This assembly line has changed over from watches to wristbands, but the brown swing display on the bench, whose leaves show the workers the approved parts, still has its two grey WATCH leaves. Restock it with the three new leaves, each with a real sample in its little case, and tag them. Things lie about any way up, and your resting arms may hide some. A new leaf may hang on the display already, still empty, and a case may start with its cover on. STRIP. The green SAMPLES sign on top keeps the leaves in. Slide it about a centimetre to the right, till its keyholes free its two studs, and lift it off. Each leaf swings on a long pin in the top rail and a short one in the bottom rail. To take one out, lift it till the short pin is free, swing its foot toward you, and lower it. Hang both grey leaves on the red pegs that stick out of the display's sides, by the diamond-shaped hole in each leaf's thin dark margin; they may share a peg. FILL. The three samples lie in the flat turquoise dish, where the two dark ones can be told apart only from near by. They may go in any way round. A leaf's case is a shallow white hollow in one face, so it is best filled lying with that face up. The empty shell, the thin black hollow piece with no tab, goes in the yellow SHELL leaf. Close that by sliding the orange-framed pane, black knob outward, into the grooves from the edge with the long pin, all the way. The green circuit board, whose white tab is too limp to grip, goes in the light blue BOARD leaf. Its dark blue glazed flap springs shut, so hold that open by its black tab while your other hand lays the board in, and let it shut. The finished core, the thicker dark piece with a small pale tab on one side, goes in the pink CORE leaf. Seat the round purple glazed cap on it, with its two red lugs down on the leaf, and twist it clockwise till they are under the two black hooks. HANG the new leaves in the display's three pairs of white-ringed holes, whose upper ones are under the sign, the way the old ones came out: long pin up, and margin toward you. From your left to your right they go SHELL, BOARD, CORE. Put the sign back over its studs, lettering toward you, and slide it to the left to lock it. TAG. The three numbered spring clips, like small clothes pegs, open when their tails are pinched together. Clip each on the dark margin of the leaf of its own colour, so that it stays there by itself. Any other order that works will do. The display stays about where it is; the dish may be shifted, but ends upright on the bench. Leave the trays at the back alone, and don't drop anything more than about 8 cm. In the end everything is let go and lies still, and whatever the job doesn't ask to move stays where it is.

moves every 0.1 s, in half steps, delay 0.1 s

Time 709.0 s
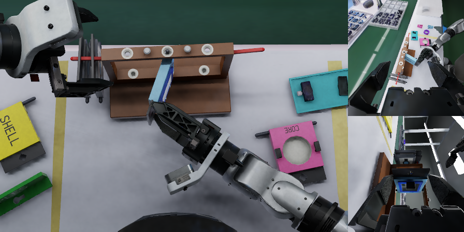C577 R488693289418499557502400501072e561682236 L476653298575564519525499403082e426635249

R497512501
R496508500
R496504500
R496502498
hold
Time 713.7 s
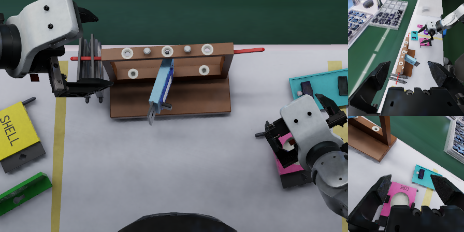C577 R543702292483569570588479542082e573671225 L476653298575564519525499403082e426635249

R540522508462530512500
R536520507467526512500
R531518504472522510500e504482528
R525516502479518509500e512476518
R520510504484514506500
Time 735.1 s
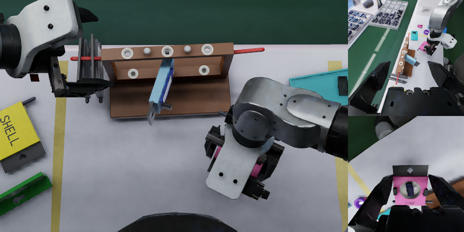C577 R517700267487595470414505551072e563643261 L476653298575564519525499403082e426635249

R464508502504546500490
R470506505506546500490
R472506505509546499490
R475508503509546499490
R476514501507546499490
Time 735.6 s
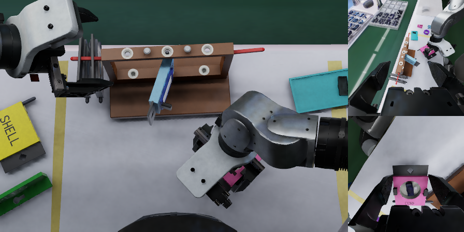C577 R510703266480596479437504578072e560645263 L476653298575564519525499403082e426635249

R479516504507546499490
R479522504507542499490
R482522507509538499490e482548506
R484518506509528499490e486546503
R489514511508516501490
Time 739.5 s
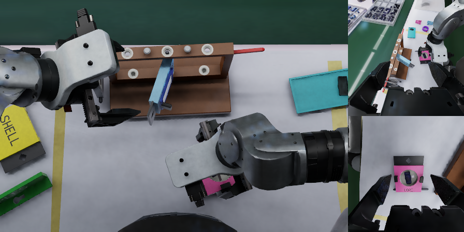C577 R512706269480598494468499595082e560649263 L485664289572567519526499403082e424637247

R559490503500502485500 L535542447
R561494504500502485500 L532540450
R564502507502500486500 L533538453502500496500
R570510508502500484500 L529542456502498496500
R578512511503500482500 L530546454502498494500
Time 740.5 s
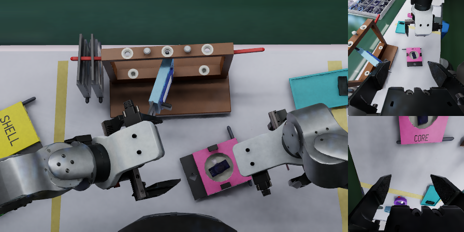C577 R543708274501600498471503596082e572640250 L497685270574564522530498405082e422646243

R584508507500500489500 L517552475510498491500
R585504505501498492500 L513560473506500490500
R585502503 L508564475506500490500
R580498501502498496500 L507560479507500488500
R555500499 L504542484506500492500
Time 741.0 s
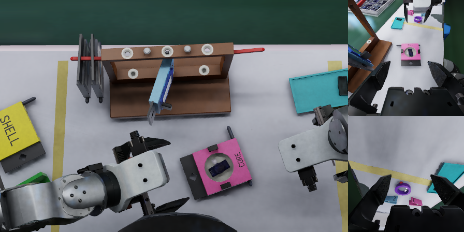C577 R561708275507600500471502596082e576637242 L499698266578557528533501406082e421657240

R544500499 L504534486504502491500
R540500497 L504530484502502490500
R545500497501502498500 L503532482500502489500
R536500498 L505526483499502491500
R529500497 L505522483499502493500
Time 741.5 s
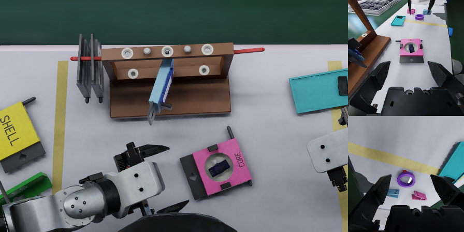C577 R569707275507600501470501595082e577636238 L499705266580551531535503406082e422662237

R525500497 L505518483497502492500
R523500497 L505514483497504492500
R521502496 L505512483496504494500
R519502495500502500500 L506510481498504495500
R519502495 L506510481496502494500
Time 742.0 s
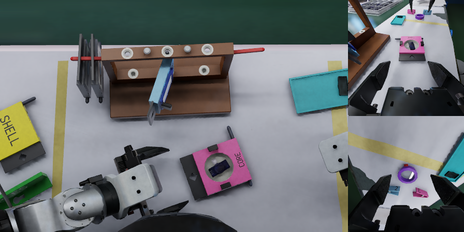C577 R572707276507600501469501595082e577636237 L499708266582548532535502406082e422665235

R519500497 L506510481496502494500
R516500498 L506508481495502496500
R512502496 L506506481
R509502495 L506502481496504498500
R507502494 L508502482495504496500
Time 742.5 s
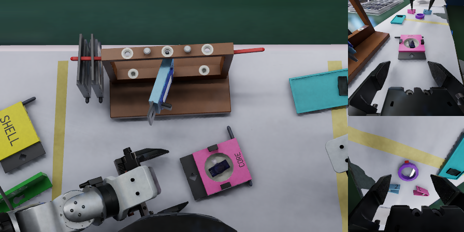C577 R574707276507600502469500595082e577635237 L499709265582547532536502407082e422666235

R507502494 L506500481495504496500
R506502496 L505500483
R505502498 L504500486
L504500491
L502500494
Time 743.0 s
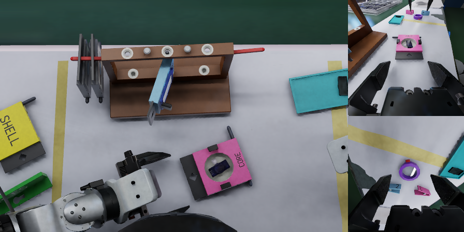C577 R575707275507600502470501595082e577635237 L499710263583546530534500406082e422666234

hold
hold
hold
R502502501503484499484 L503500503
R506506502503470497484 L505502509502502496500
R507512503503474497491 L514508512
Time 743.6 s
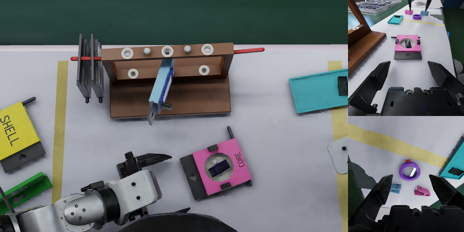C577 R575707275507600503463500593067e577636237 L500710263584545529533499406082e423667235

R508516501502486496500 L518512514
R504516502 L521512513
R501510503 L510512508
R501508503 L508510508
R502508501 L507508509
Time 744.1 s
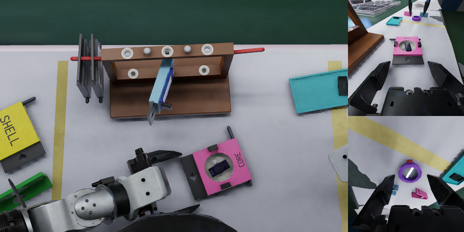C577 R575710276508600504457500590067e577637237 L503711264585544529533499405082e425671236

R504508502 L510508508
R504508502 L508508508
R502508501 L508508508
R502508501 L510506508
R501506503 L508506508
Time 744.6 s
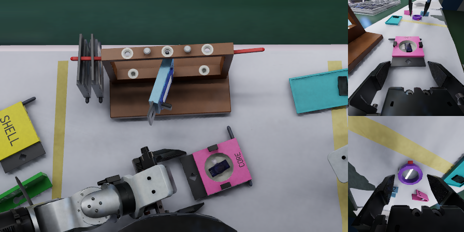C577 R576712275508600504457500590067e577637238 L506713265585544529533499405082e427672237

R501504503 L504504506
L500502506
L500500506
L500500504
L500502504
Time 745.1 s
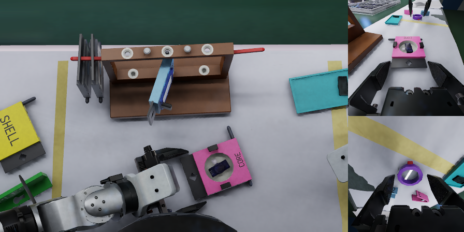C577 R576712276508600504457500590067e577637238 L506713266585545529533499405082e427673238

hold
hold
hold
hold
L500498500500500500460
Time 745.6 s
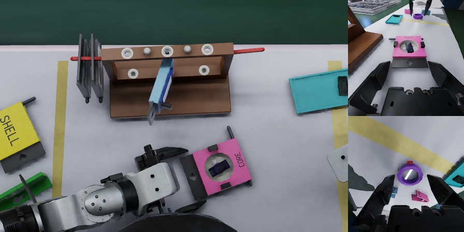C577 R576712276508600504457500590067e577638238 L506713266585545529533500406082e427673238

L500498500500500500460
L500500500500500500460
L500500500500500500460
L500500500500500500460
hold
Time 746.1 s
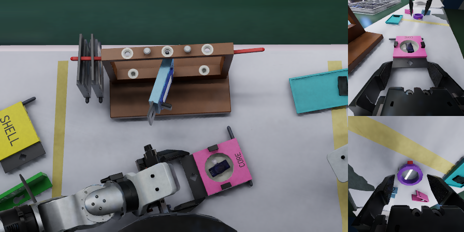C577 R576712276508600504457500590067e577638238 L506713266585545529533500406072e427673238

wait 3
R500500500500500500460
R501500498500500500460
R500500500500500500460
R500500500500500500460
R501500498500500500460
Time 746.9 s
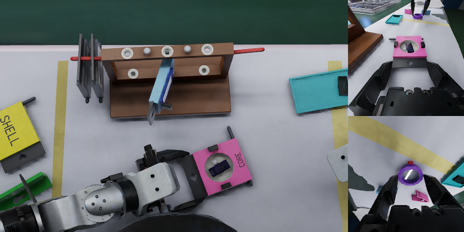C577 R576712276508600504457500590052e577637238 L506713266585545529533500406072e427673238

R501500498500500500460
R501472498497494501490
R501442498493488501490
R496448500488474502490
R490472502486464503490
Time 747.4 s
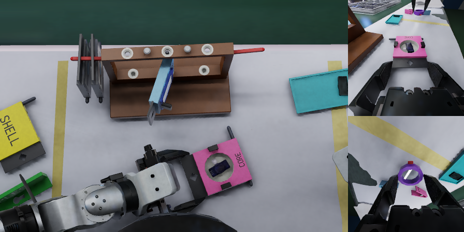C577 R576706276508600502451502587052e577636238 L506713266584545529533500406072e427673238

R491490501486458503490
R492490503488456504490
R490490502490456504490
R488492502490454504490
R487492501492454503490
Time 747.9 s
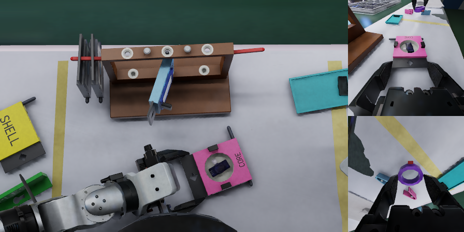C577 R574705275506600493427509567052e576637241 L506713266584545529533500406072e427673238

R484492502494454504490
R481492503497454507490
R480494502497454507490
R478494501500454506490
R475494503500454506490
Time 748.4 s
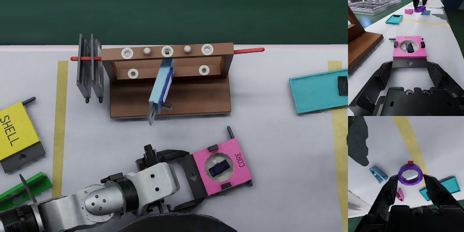C577 R571704274505599491408508539052e575637244 L506713266584545529533500406072e427673238

R471494503501452507490
R465494501501450507490
R463494500502452505490
R461494501504452506490e501510503
R458496502503452508490e500512504
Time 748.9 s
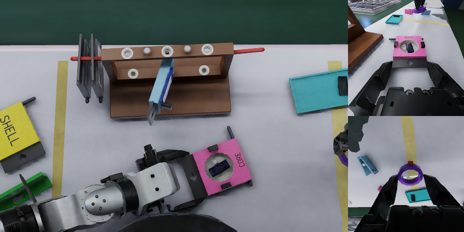C577 R565704273504600492400504507052e575638245 L506713266584545529533500406072e427673238

R457494504506452507490
R454492507508450508490
R454496500506452507490
R453498498506452507490
R453496498507452505490
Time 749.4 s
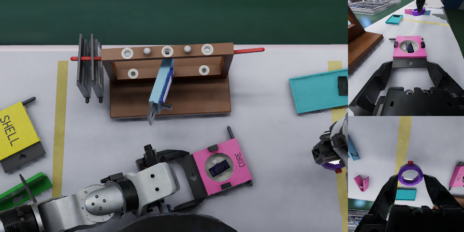C577 R557704273500600496404499473052e574639246 L506713266584545529533500406072e427673238

R453498498507452505490
R451498499507452505490
R451498497507452505490
R450498496505452504490
R450500496506452502490
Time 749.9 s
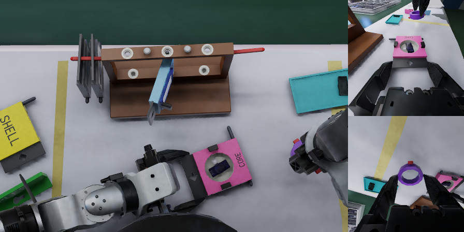C577 R547704272497600499419497441052e573641249 L506713266584545529533500406072e427673238

R450500496506452502490
R449498498507452503490
R446496499509452504490
R444496500507452503490
R444498500507452503490
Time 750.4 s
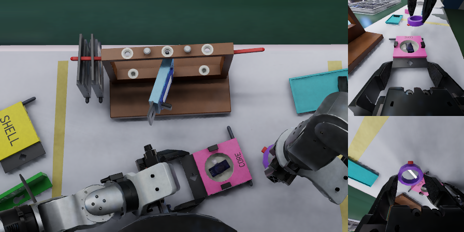C577 R536705271494600500444497417052e569644255 L506713266584545529533500406072e427673238

R442498499506454502490e466494535
R446498499506460500490e465486533
R458500497504470500490
R467506491500476500490
R471502497502480501490
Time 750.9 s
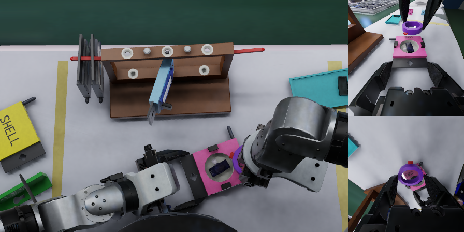C577 R525706271493600501468499405052e562643261 L506713266584545529533500406072e427673238

R474500500502482501490
R478498501502486501490e481484514
R484496502503490499490e482480512
R485498500502490501490
R484502496498492499490
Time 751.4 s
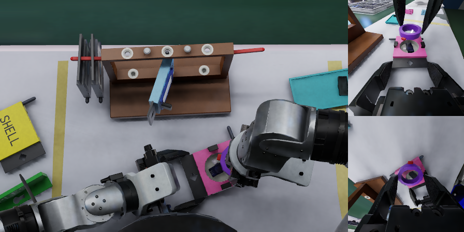C577 R521706271493600501477500403052e559643264 L506713266584545529533500406072e427673238

R483498499500490500490
R483498499502490501490
R490496502502494501490
R494496504e492484503
R495496502e495484502
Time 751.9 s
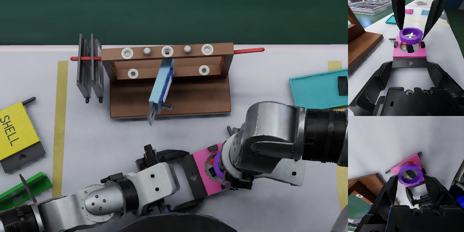C577 R519706270492600500482499402052e557643265 L506713266584545529533500406072e427673238

R497498503
hold
R497496501
R497496501
hold
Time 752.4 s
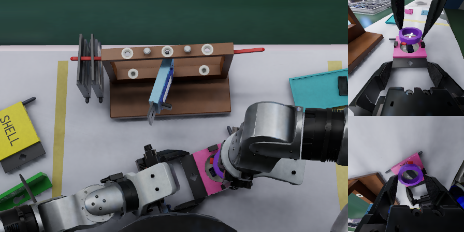C577 R518706270492600501482499402052e556641265 L506713266584545529533500406072e427673238

hold
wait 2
R502504501
R504508502501498498490
R502516501
R501522498
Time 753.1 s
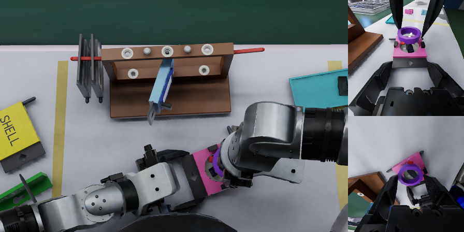C577 R518707271493600501483500402052e556641266 L506713266584545529533500406072e427673238

R491516496
R486510496
R487504495
R490502494
R492502494
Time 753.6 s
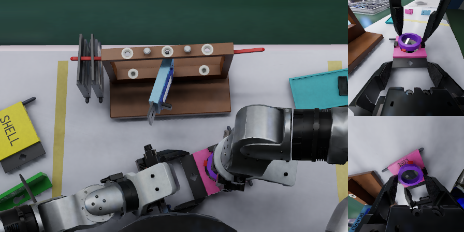C577 R516709269493600501484500401052e554643267 L506713266584545529533500406072e427673238

R489502495
R491502496
R494502498498514499490
R501504498498526499490
R499504497497538501490
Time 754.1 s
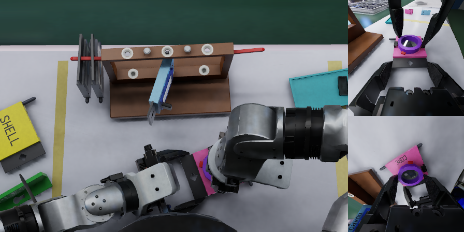C577 R515709269494600502478501402052e553643268 L506713266584545529533500406072e427673238

R500504496497544501490
R499504497499550502490
R499504497499550502490
R497504497499550502490
R497504497497550501490
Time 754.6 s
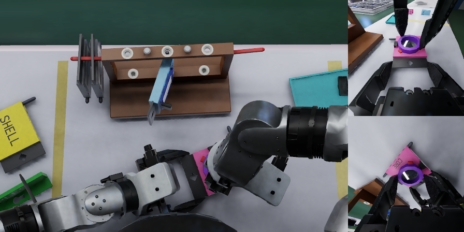C577 R514709269495600505448501415052e554643267 L506713266584545529533500406072e427673238

R498504499499534502490
R498504499499520502490
R498504499499508502490
R498504499
R498504499
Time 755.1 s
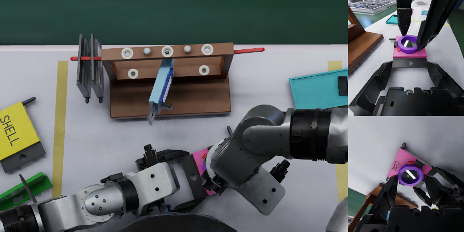C577 R514709269495600505437501422052e554644267 L506713266584545529533500406072e427673238

R498504499
R498504499
R498504499
R499504497
R499504497
R498504499
R498504499
R498504499
R498502499499504502514
R499500497499504502508
R499500497497502501505
R502500496
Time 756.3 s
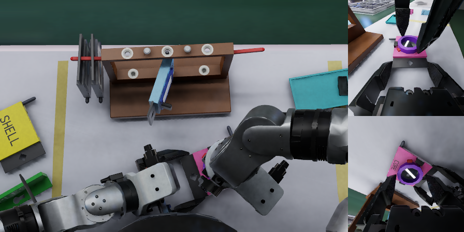C577 R514709269494600506435501424059e555644267 L506713266584545529533500406072e427673238

R502500496
hold
hold
hold
hold
